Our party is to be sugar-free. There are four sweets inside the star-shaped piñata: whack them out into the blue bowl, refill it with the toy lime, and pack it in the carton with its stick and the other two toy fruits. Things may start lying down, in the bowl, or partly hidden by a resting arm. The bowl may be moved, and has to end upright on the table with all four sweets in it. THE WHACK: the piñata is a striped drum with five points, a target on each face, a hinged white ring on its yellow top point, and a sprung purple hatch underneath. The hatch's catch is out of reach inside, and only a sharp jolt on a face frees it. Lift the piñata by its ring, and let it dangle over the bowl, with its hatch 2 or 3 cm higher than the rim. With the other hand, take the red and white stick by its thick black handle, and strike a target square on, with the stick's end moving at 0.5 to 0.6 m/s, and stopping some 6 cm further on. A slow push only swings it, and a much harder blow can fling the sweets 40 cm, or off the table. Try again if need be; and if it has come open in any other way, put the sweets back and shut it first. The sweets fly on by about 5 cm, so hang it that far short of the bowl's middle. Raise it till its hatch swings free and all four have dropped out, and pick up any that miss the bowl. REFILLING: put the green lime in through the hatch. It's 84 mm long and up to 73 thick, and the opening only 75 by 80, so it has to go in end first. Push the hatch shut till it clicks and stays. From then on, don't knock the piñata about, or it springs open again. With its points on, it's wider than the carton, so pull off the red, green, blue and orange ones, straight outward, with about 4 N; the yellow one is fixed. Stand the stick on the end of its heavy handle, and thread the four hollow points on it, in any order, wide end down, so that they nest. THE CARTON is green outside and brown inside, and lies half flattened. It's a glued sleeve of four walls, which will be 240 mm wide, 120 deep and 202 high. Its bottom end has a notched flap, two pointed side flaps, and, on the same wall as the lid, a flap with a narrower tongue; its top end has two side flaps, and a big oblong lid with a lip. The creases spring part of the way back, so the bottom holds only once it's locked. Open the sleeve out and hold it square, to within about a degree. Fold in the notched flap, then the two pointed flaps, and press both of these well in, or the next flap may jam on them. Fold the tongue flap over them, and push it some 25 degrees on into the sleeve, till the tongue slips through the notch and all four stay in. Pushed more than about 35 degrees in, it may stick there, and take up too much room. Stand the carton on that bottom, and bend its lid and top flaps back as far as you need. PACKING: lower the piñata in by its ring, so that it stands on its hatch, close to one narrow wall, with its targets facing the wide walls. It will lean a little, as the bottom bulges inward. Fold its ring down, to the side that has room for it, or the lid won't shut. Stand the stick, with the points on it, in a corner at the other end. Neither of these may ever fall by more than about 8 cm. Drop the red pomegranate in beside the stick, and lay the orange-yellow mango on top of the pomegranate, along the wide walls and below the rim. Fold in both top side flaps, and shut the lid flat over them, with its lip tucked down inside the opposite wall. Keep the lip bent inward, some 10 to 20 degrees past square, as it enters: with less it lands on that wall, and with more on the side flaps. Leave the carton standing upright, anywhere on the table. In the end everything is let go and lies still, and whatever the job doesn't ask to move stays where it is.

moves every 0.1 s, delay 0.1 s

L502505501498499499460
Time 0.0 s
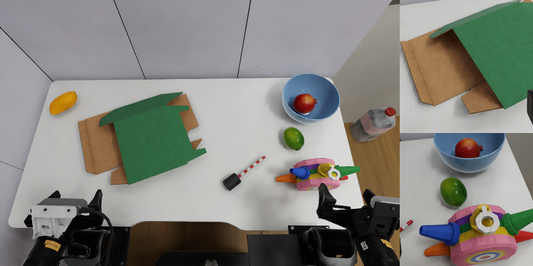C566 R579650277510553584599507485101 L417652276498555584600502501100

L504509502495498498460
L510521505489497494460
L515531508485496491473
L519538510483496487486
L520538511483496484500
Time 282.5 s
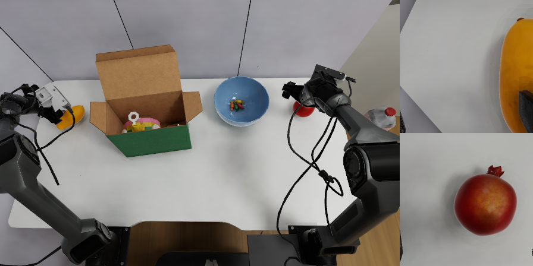C566 R582685360521589541588501453099 L356693368495583555563546437087

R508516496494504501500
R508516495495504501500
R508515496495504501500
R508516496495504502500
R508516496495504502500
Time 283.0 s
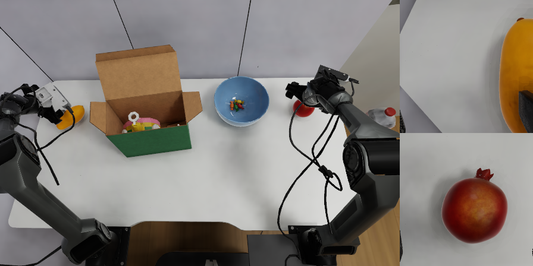C566 R586688361522590538586501449099 L356693368495583555563546437087

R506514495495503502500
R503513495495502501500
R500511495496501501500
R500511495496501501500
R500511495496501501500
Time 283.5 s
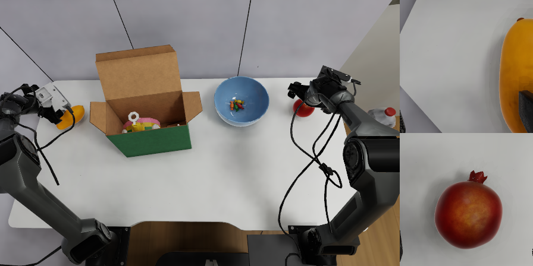C566 R588689361522590537585501447099 L356693368495583555563546437087

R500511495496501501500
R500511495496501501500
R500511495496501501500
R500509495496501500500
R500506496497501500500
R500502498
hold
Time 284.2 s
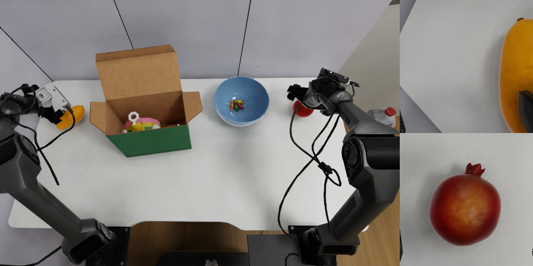C566 R588692360522592534584500447099 L356693368495583555563546437087

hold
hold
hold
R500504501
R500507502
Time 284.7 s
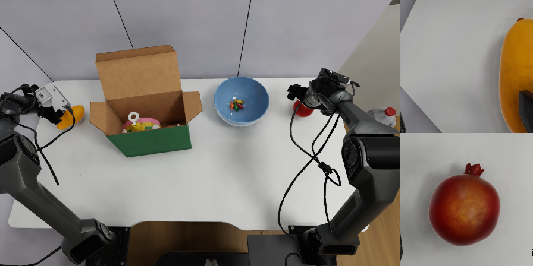C566 R588692360522592533584499446099 L356693368495583555563546437087

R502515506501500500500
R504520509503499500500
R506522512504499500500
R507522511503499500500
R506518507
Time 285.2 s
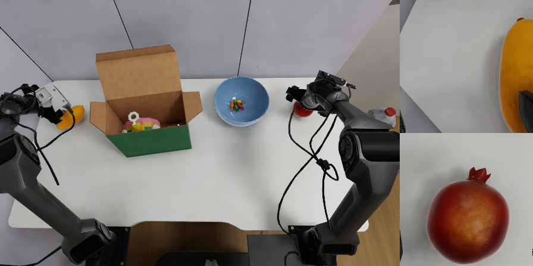C566 R589698362521591534585500447099 L356693368495583555563546437087

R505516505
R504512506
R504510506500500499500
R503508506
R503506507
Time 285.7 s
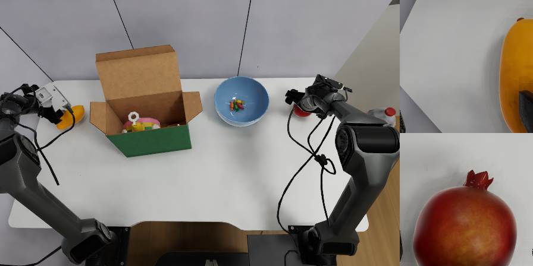C566 R591705364521592533584500447099 L356693368495583555563546437087

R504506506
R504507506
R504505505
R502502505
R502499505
